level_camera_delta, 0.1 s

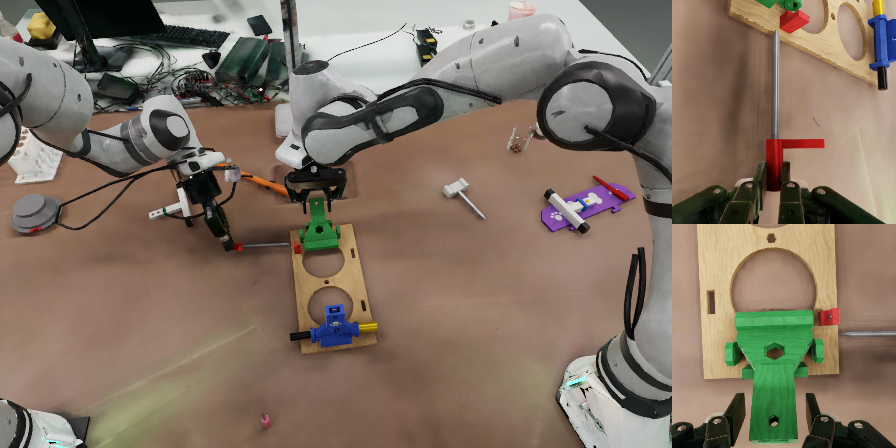R -49 787 670, 1 99 -13, -99 -1 -12, 54. L -256 825 590, 38 71 -60, 13 -68 -72, 15. Camera 857, 0 79 62, 100 0 0

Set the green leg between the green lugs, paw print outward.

R499498501502499500499 L500500500500500500485
